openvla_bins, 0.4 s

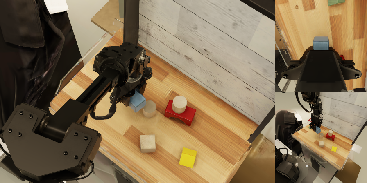R -13 8 848, -2 43 90, 75 -59 29, 28. Camera 849, 0 -41 -91

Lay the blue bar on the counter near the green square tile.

88 122 138 128 128 131 0
